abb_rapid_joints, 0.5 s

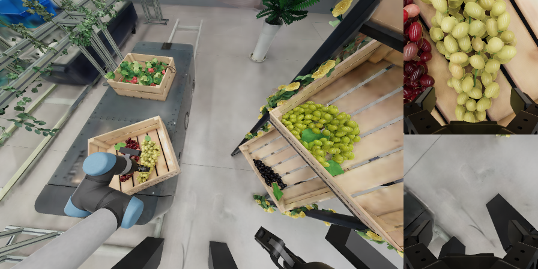R joints -205 -116 116 -89 -90 19, 332 -252 426, -2 2 -100, -68 -73 0, 85. L joints -194 -65 124 -155 -86 -8, 526 280 106, 11 5 -99, -8 -99 -6, 85. Camera 449 -77 763, 43 4 -90, 10 -100 0
T_ROB_R: MoveAbsJ [-204.7,-115.5,115.8,-88.9,-89.5,18.6], vmax, fine, tool0;
T_ROB_R: g_MoveTo 84.9;
T_ROB_L: MoveAbsJ [-193.5,-64.7,124.1,-154.8,-85.7,-8.3], vmax, fine, tool0;
T_ROB_L: g_MoveTo 85.0;

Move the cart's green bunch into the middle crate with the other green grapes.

T_ROB_L: MoveAbsJ [-193.4,-58.6,123.3,-160.4,-85.7,-8.7], vmax, fine, tool0;
